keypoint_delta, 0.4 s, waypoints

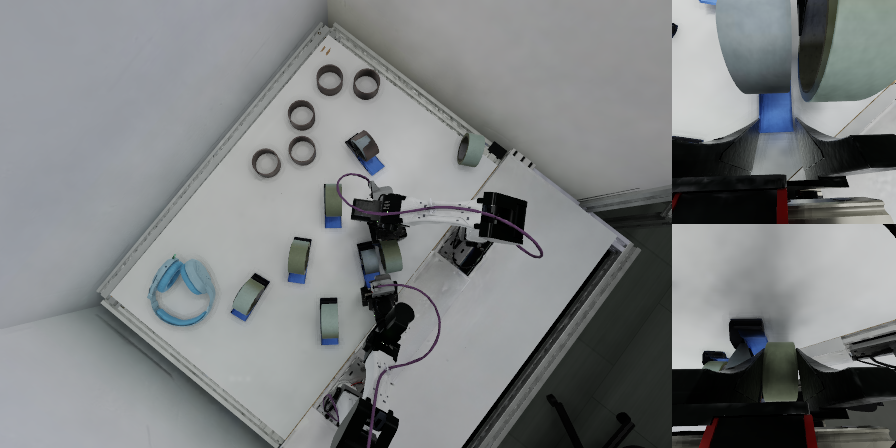R 159 1120 30, 3 99 -17, 98 0 20, 48. L 128 1159 -98, -15 58 80, 98 -1 19, 54. Camera 1184, 1 100 7, 100 -1 0

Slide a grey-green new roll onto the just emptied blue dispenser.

R494501496518500503483500496 L500500500476500495523500504
